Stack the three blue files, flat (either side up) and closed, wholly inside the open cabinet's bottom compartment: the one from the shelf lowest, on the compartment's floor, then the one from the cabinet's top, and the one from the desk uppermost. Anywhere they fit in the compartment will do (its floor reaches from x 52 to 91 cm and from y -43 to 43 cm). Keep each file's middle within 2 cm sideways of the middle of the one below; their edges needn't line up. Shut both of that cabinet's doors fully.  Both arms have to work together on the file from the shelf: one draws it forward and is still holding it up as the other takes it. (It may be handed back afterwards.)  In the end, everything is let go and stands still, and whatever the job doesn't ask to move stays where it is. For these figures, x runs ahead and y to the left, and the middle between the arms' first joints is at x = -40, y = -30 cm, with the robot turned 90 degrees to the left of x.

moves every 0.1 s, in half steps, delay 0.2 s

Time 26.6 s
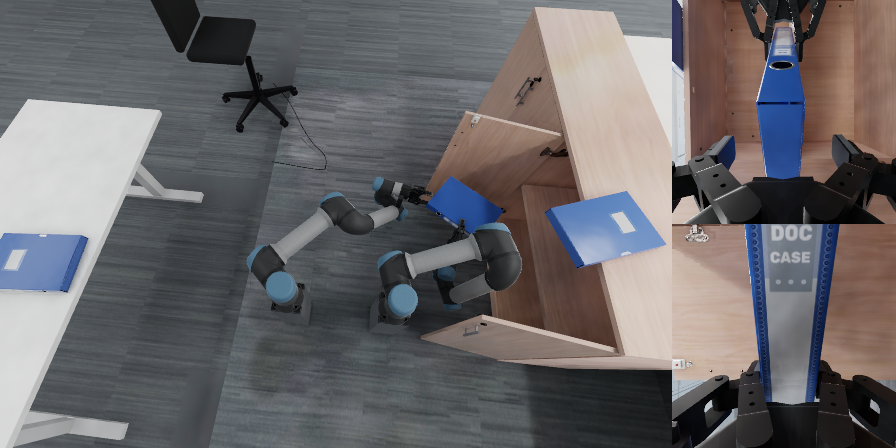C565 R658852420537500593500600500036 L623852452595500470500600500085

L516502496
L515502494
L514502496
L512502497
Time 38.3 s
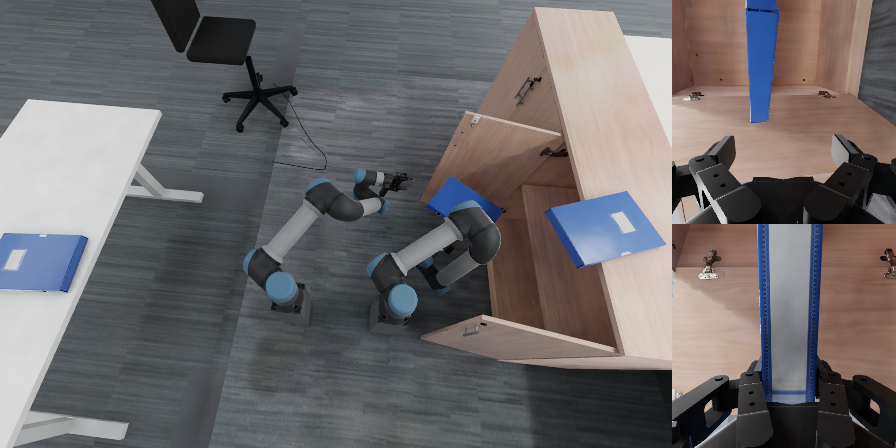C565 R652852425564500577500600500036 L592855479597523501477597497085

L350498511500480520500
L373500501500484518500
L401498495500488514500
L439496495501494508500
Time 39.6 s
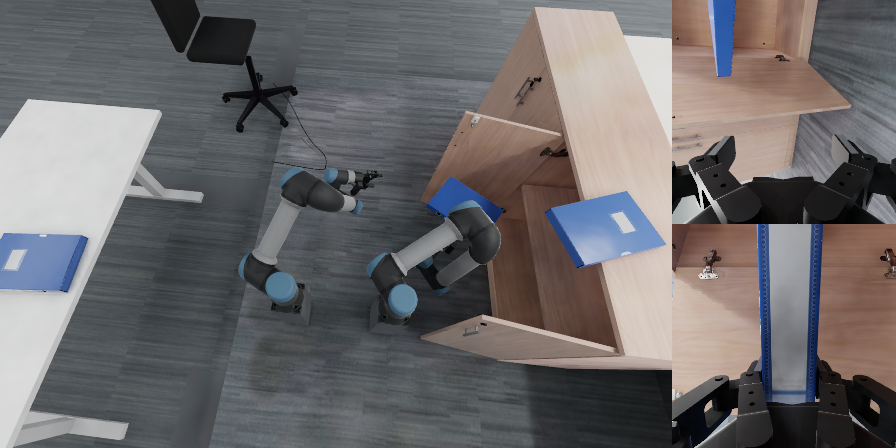C565 R652852425564500577500600500036 L556857481590540516461592493085

L489494511500496500500
L456476539498484502500
L405448582495468505500
L345418619493450509500
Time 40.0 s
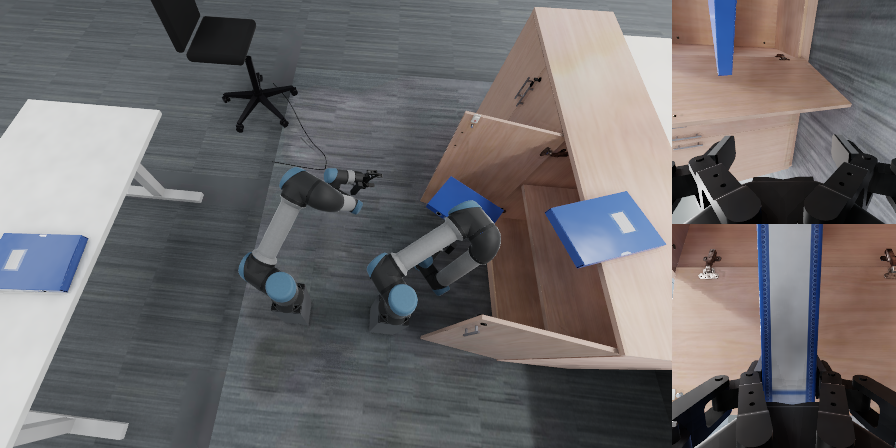C565 R652852425564500577500600500036 L554855484590540519461592491085

L283394640491436509500
L219372642489420511500
L301412588491446507500
L265400572491438507500
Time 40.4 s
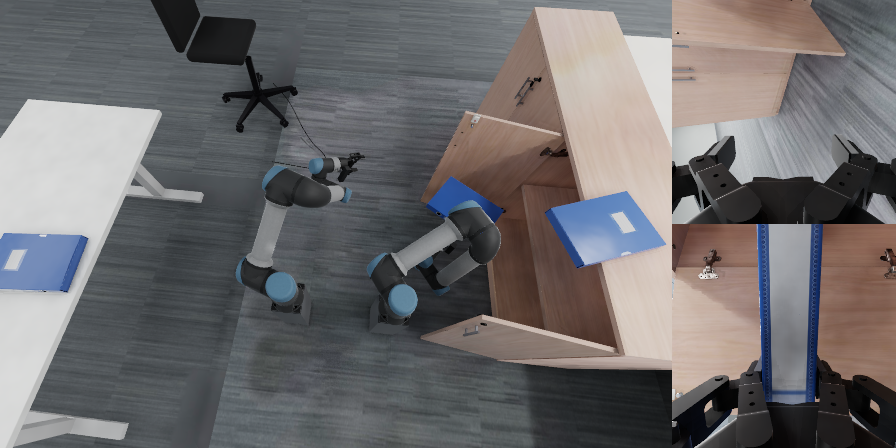C565 R652852425564500577500600500036 L518838507574547548463588472085

L194382554489422505500
L229394544493432505500
L205390504492428503500
L151372456493414505500
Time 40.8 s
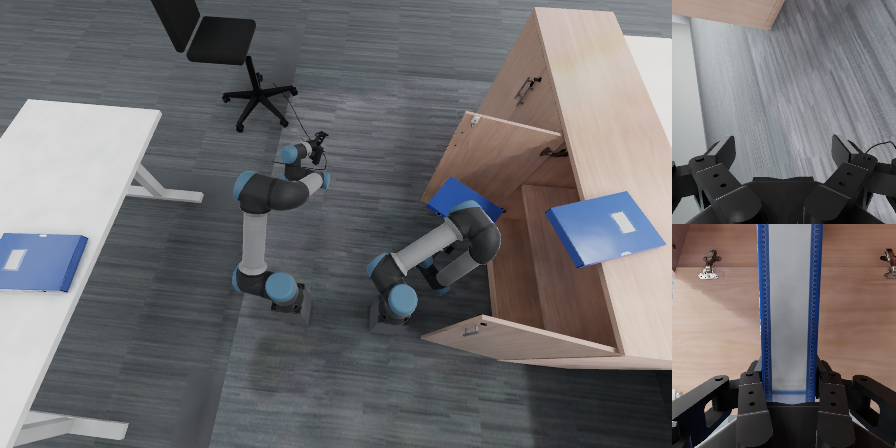C565 R652852425564500577500600500036 L475820518549552570474585455085

L191386456494422503500
L195388407496422502500
L164378344496410502500
L207392357498422502500
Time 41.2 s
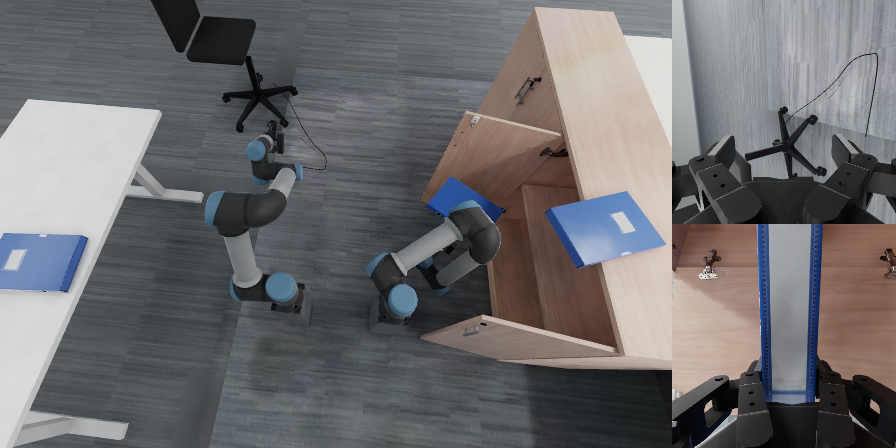C565 R652852425564500577500600500036 L418799511510556582497583444085

L235398313500422504500
L234394255500412504500
L271404281500424504500
L315414262502428504500
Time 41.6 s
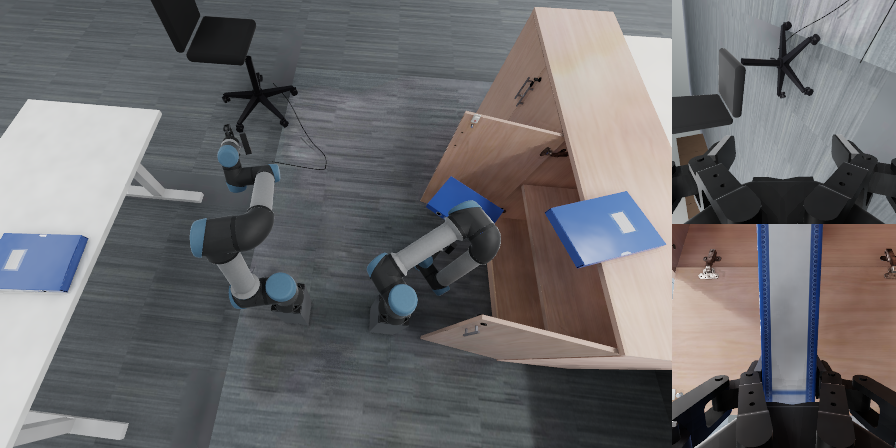C565 R652852425564500577500600500036 L368780482469556576523583448085

L333414222505424505500
L356424253505432505500
L400436264503438508500
L423440251503438508500
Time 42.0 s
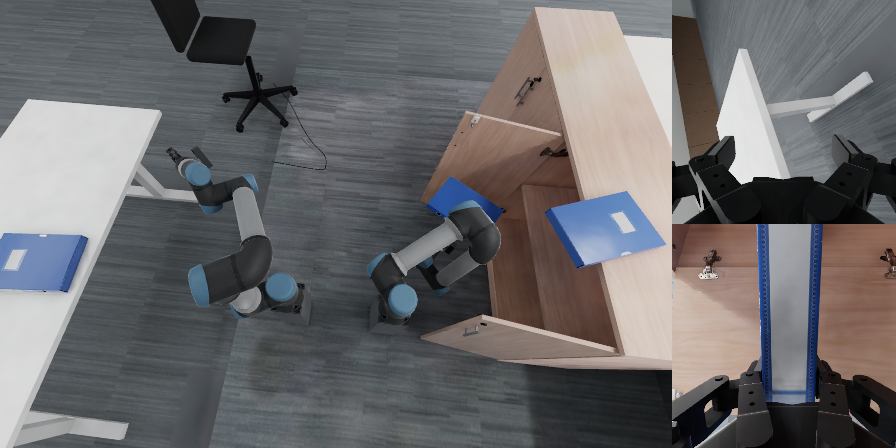C565 R652852425564500577500600500036 L330762434433554552542584467085

L436448282503446508500
L462458313503456508500
L478464327503460506500
L481460305503454508500
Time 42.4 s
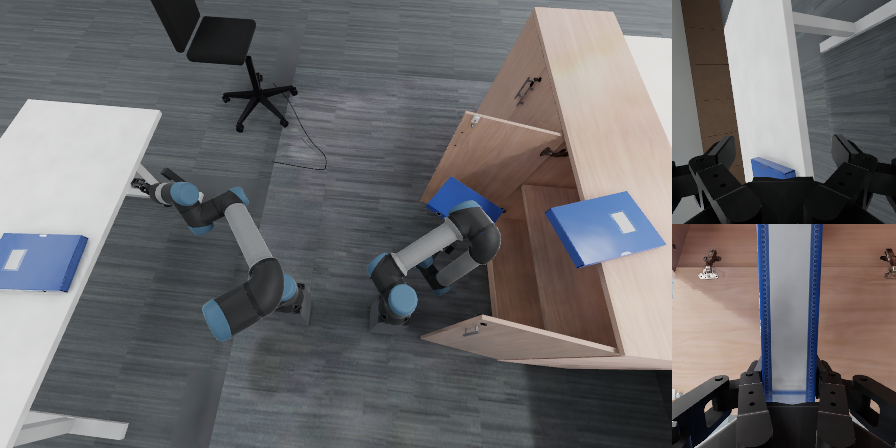C565 R652852425564500577500600500036 L317751394417549527546587484085

L494476382502472504500
L498494450500488502500
L499500488
hold
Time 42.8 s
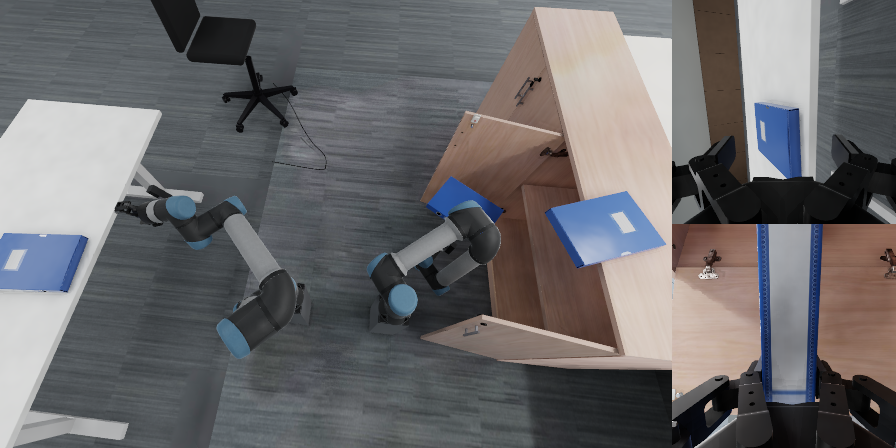C565 R652852425564500577500600500036 L314745367411545508545589496085

hold
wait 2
R518522498500506502490
R561576487498520504490
R607644469495538509490
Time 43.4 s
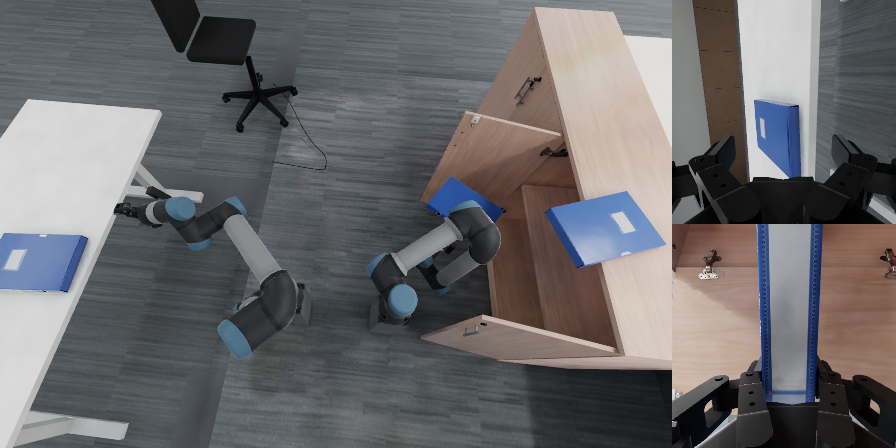C565 R653852424564500577500600500036 L314746366411546508545589496085

R623688451491550509490
R606686443491548509490
R567636454493534507490
R527568477496516504490
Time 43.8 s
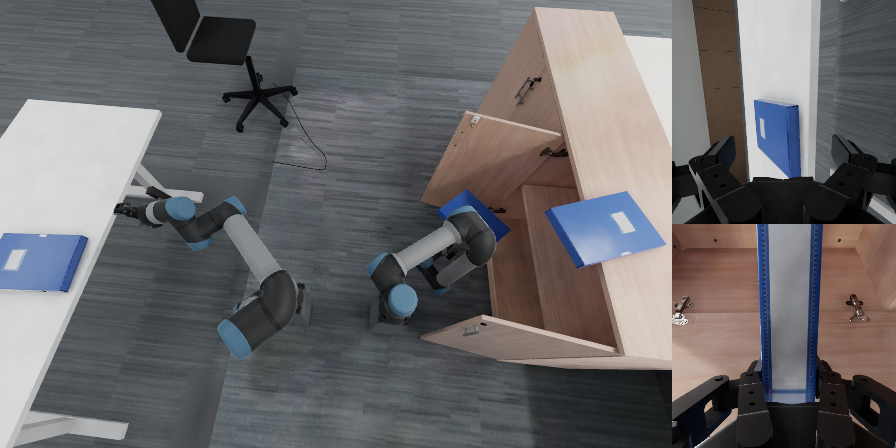C565 R670877419580505559495600497036 L314746366411546508545589496085

R505520493
hold
hold
hold
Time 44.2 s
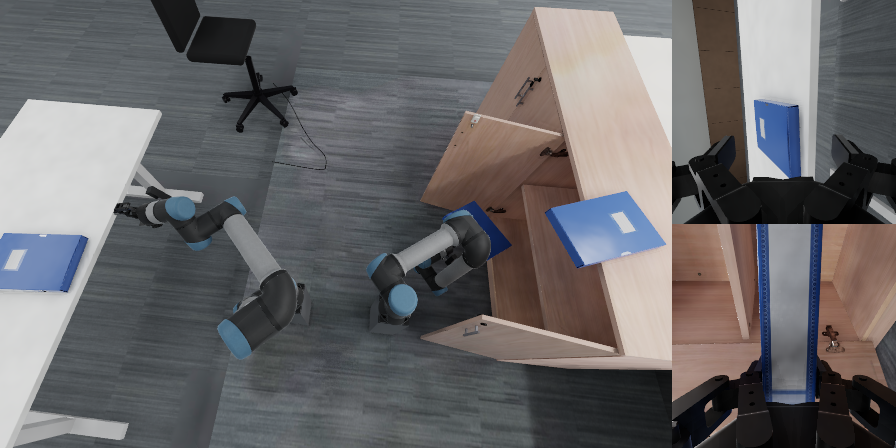C565 R676889414586508550493600496036 L314746366411546508545589496085

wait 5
R512508497500504502490
R544534481500510502490
R590568457498522504490
R631600430498532504490
R656620407499540506490
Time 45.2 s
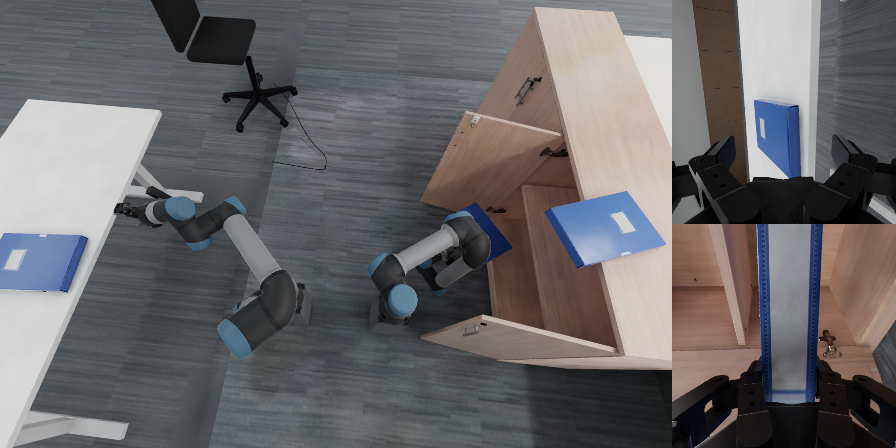C565 R681893412588510547492600496036 L314746366411546508545589496085

R667632382499544506490
R665634364499546508490
R652628353499548508490
R632616354499544506490
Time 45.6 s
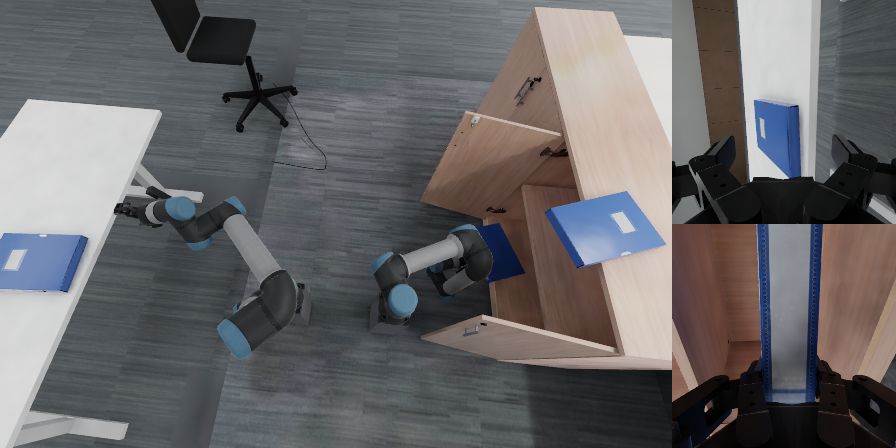C565 R709915395596513524487599497036 L314746366411546508545589496085

R605598365498538504490
R576574388498530504490
R544544428498520502490
R518520468500508502490
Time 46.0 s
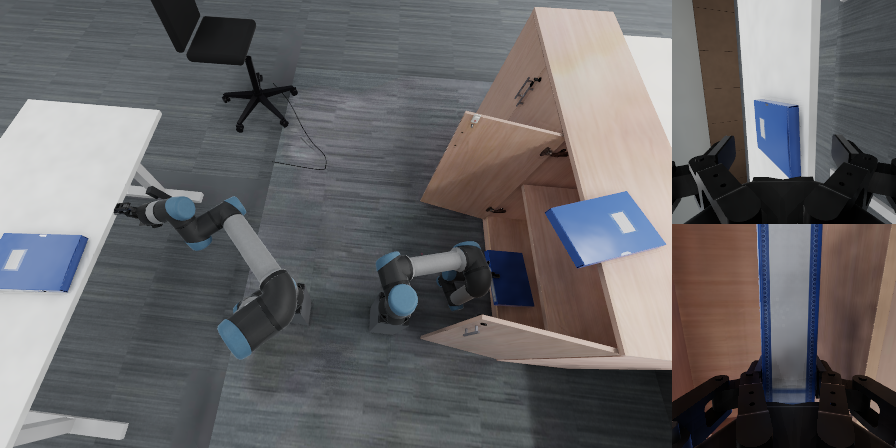C565 R734937367598518495482598501036 L314746366411546508545589496085

R505504491
hold
hold
hold
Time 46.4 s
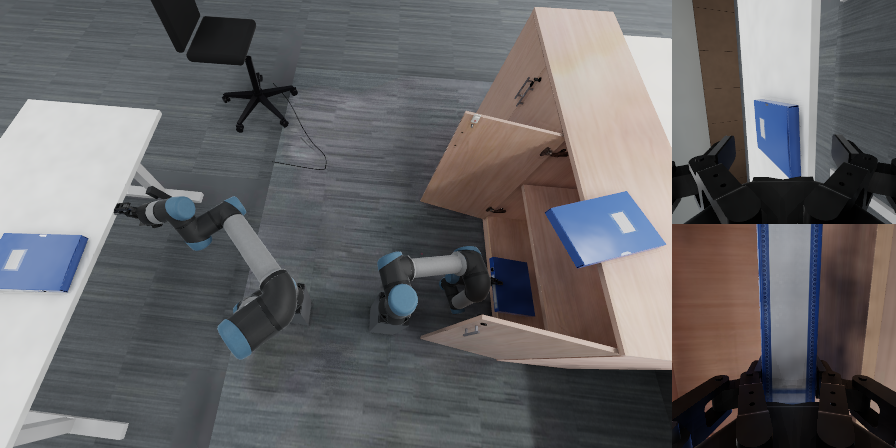C565 R736940363598519492481598502036 L314746366411546508545589496085

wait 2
R506508499
R510520501
R510522499
R508524499
R508528499
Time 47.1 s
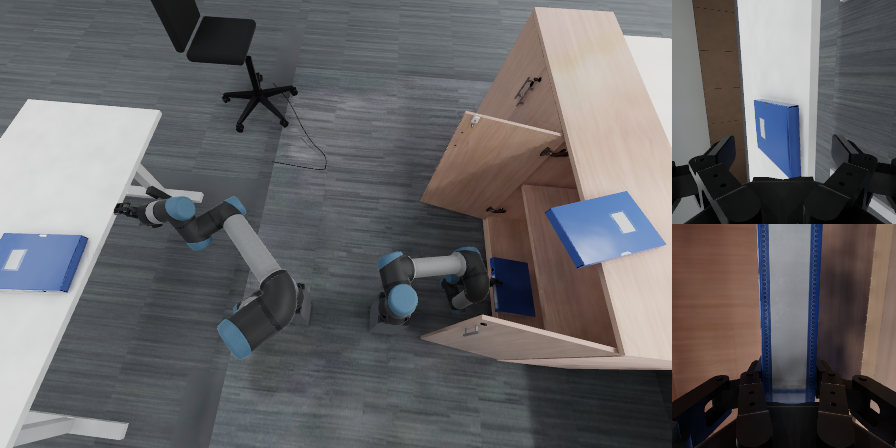C565 R737941363598518492482598502036 L314746366411546508545589496085

R506524499
R502520500498500502540
R498518498498500504540
R498522500499500506540
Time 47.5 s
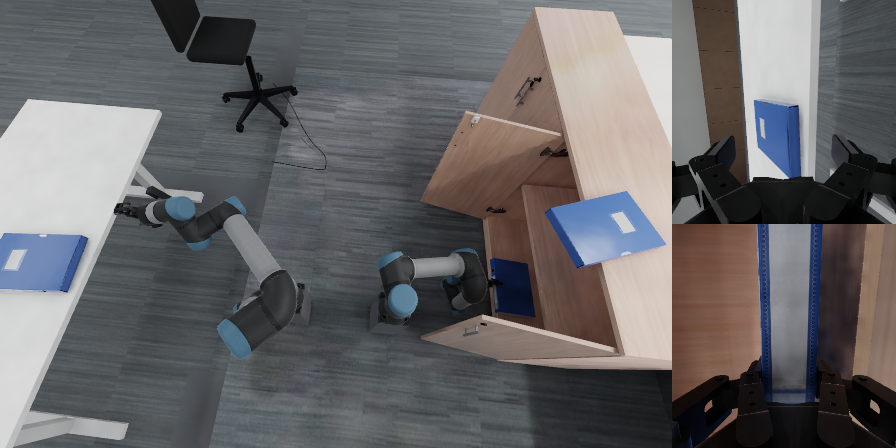C565 R739945363598518492482598502036 L314746366411546508545589496085

R498522500501500506540
R498522500501500508530
R498522500501500508518
R498522500501500508507
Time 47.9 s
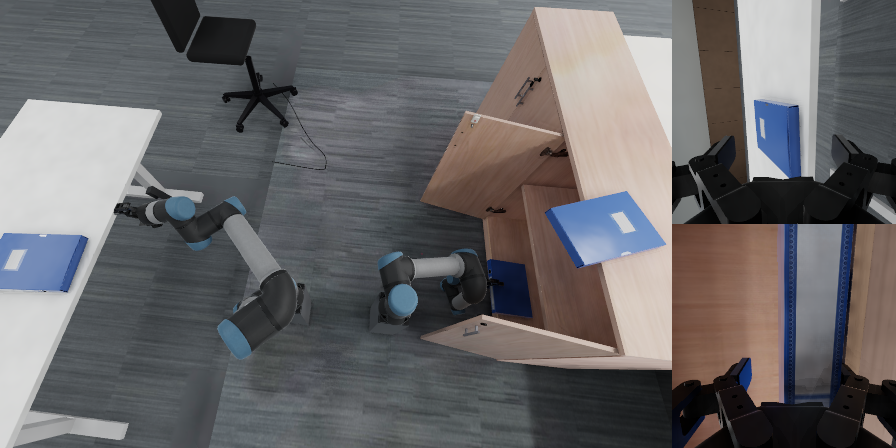C565 R739947363597521491479598502072 L314746366411546508545589496085

R500518500
R500520500501500506500
R500520500501500506500
R500520500501500508500
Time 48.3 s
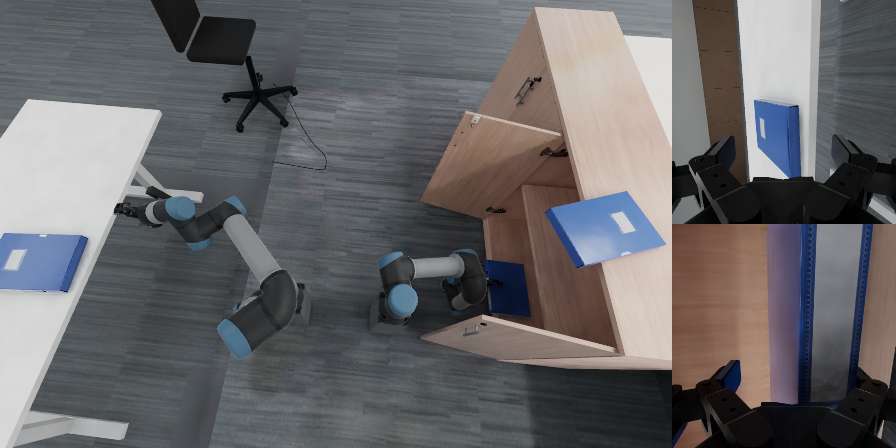C565 R739950363596525491475597502085 L314746366411546508545589496085

R500518500
R498514498
R498508498
R486504500500500504500
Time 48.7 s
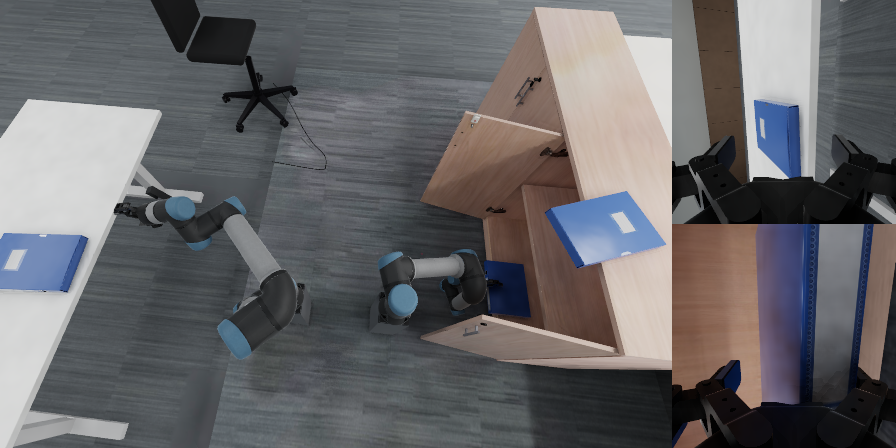C565 R740953363596528492472596502085 L314746366411546508545589496085

R474504501
R466504502501500506500
R476500503
R476500505
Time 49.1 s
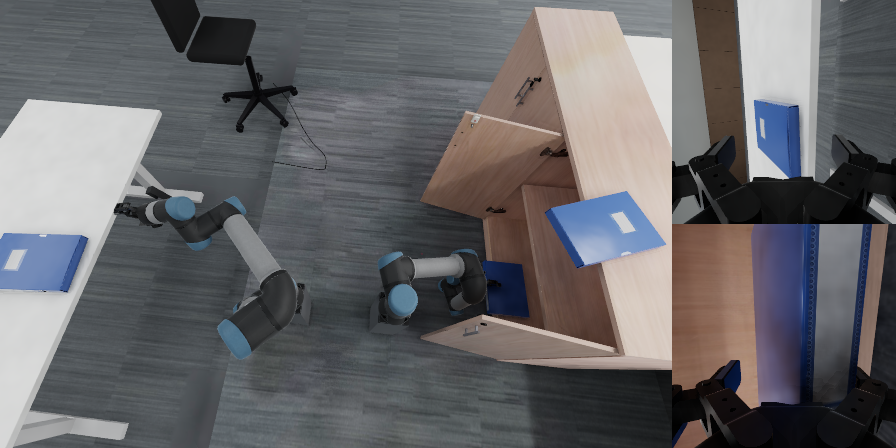C565 R737954363595530491470595503085 L314746366411546508545589496085

R474498505500500502500
R466498504500500504500
R474498503
R484486504500500504500
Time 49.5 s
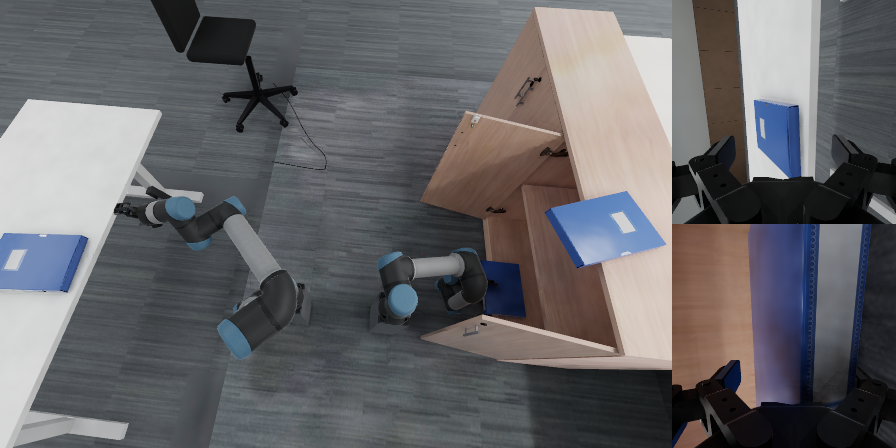C565 R731955363594533491467594503085 L314746366411546508545589496085

R490476503501500506500
R490474503501500506500
R496472502501498506500
R500470502501498506500
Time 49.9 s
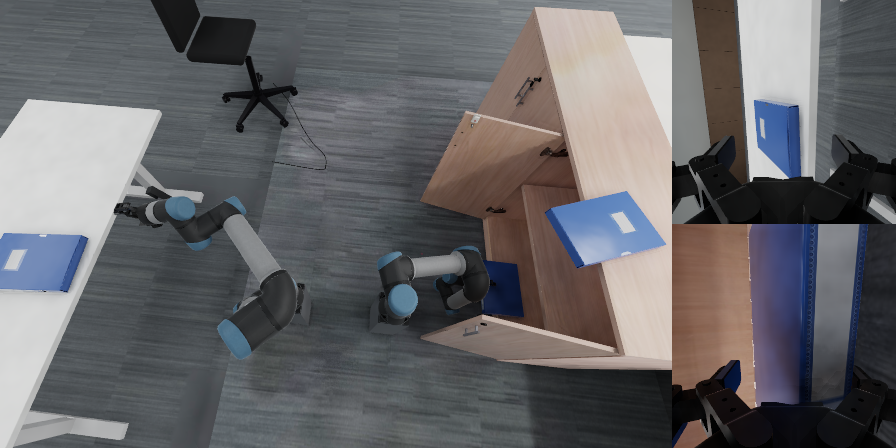C565 R729952363593536491464593503085 L314746366411546508545589496085

R502464502501498506500
R500476500
R510482499500500504500
R518484498
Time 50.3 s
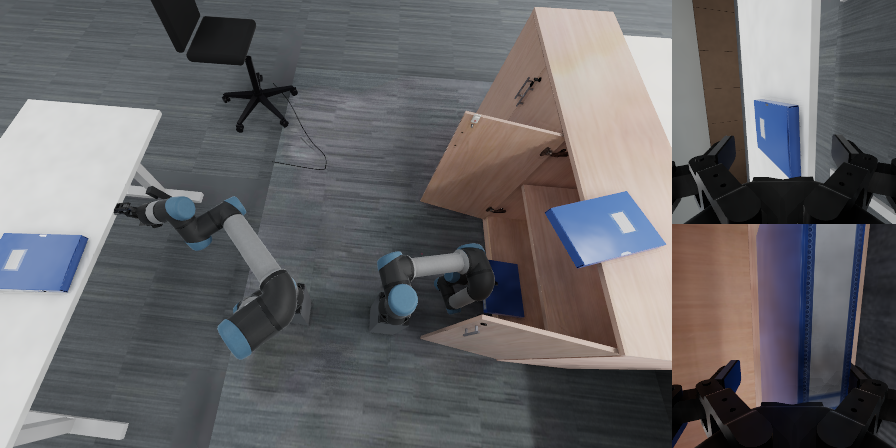C565 R729947363592539492461592503085 L314746366411546508545589496085

R530486499
R532494498
R526498499
R524498499
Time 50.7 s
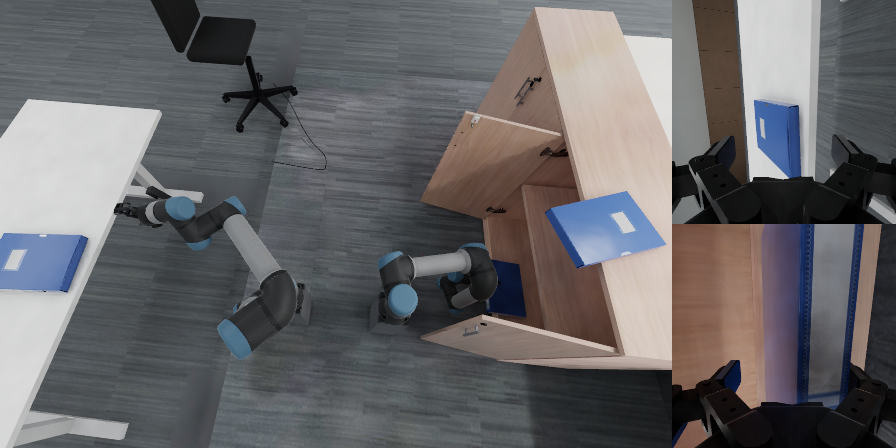C565 R733945363591541492459591503085 L314746366411546508545589496085

R528498499
R526498499
R526500497
R528500497
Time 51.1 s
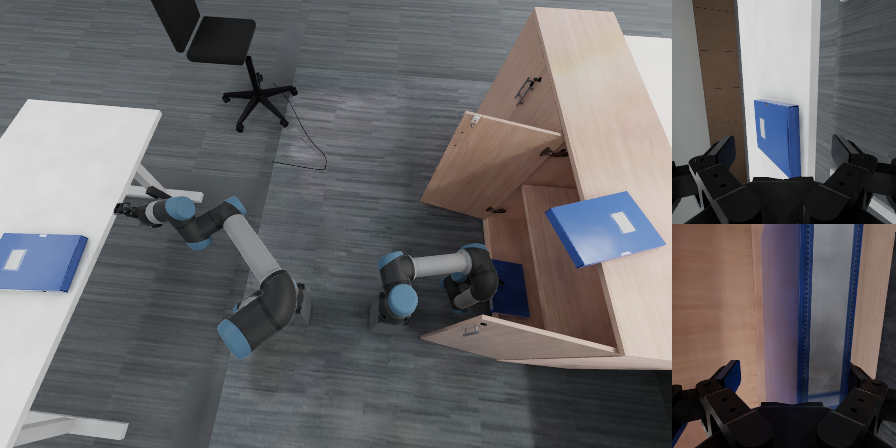C565 R737945363591541492459591503085 L314746366411546508545589496085

R526500497
R524502499
R526502499
R524502499
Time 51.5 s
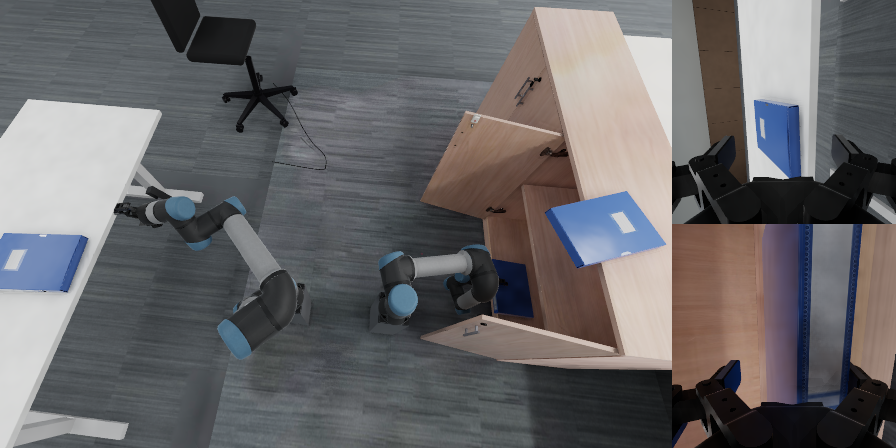C565 R742944362591540492460591503085 L314746366411546508545589496085

R522504497
R524504497
R522506497
R520506498
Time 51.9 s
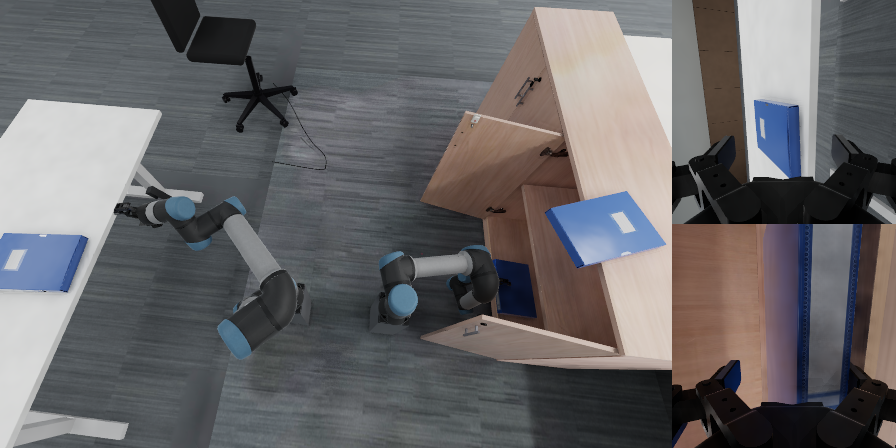C565 R746944362591540492460592503085 L314746366411546508545589496085

R522506497
R520506498
R520508498
R520508498
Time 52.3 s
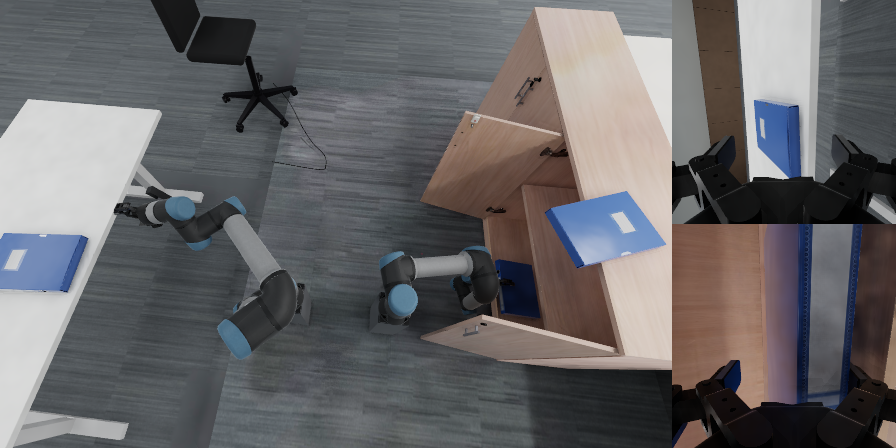C565 R751944362591540492460592503085 L314746366411546508545589496085

R522508497
R518508498
R516508496
R516506496
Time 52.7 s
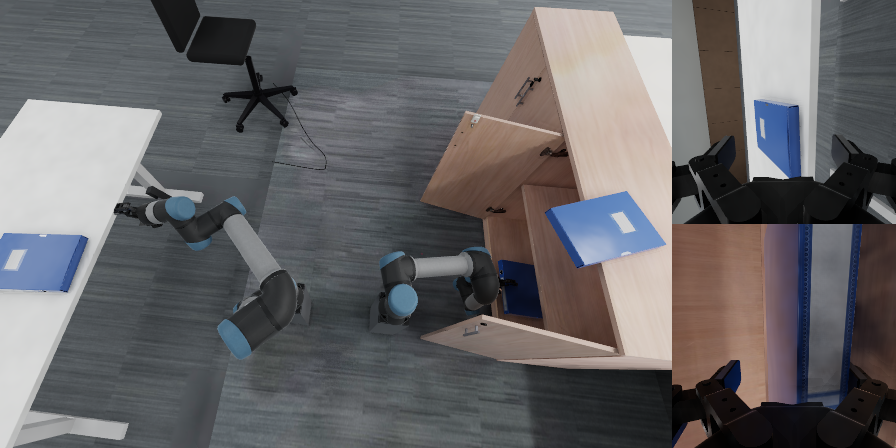C565 R755944361591540492460592503085 L314746366411546508545589496085

R514506496
R510508499
R508508499
R498506500
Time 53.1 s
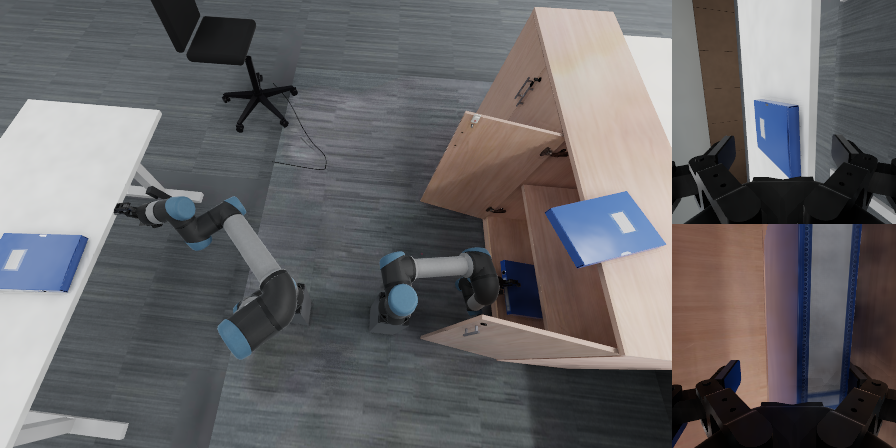C565 R759944361591540492460592503085 L314746366411546508545589496085

R492502501
R480496500
R476488503
R470482503
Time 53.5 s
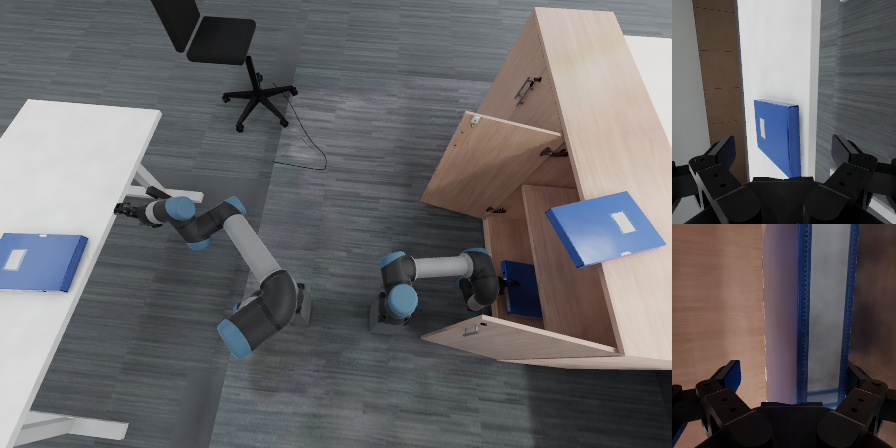C565 R758944361591541492459591503085 L314746366411546508545589496085

R480486504
R492492503
R500496504
R500496504
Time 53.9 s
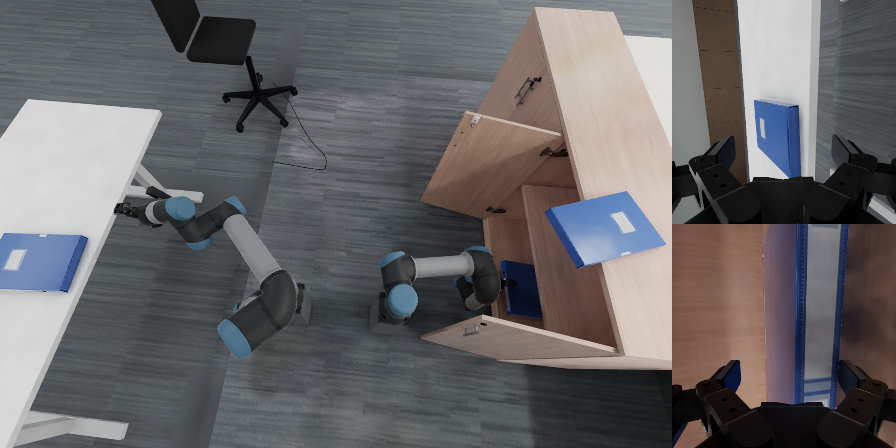C565 R754942361591541492459591503085 L314746366411546508545589496085

R500498504
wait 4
R501490506
R501468522500498498500
R500434548498494496500
R495396575497490492500
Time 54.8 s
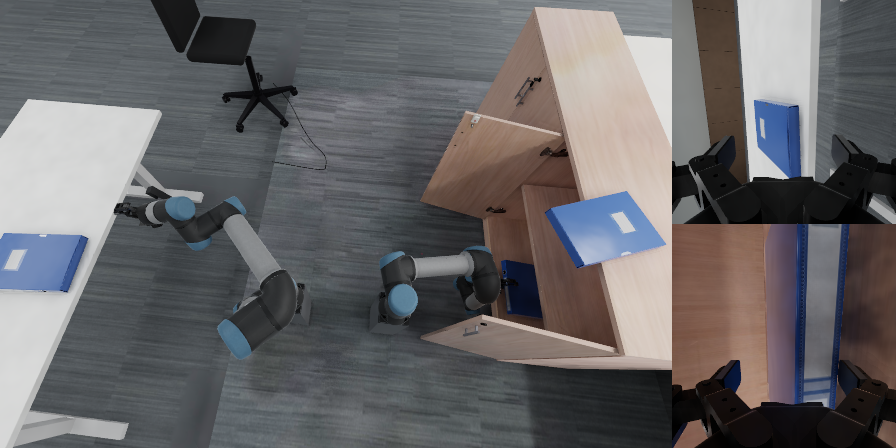C565 R754941362591541492460591503085 L314746366411546508545589496085

R486362600497488490500
R472330620497486488500
R453306636494484487500
R430284643494482485500
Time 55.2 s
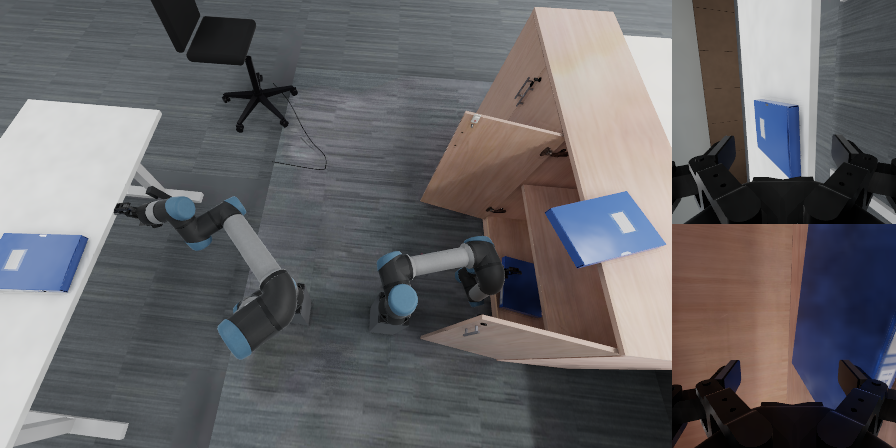C565 R752917379594535498465594499085 L314746366411546508545589496085

R404268646496480484500
R376258641498478482500
R348252630500478482500
R396344577499486488500
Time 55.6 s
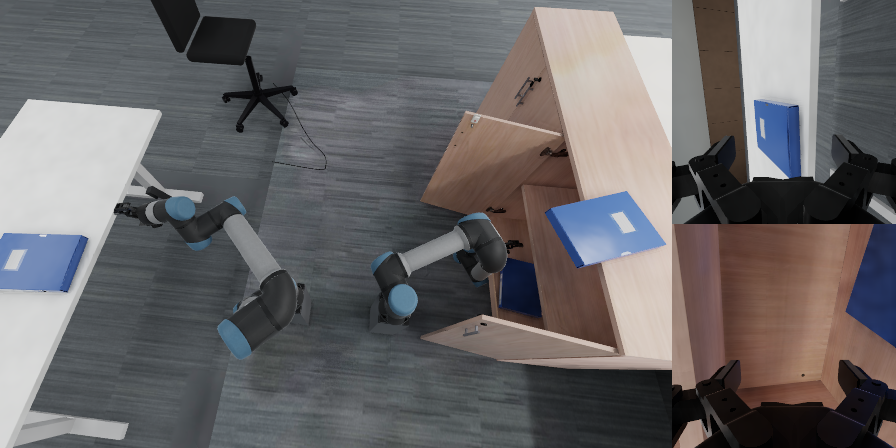C565 R738882402596527507473596493085 L314746366411546508545589496085

R381346566501486488500
R350332560500484486500
R367352552501486490500
R363362532501488490500
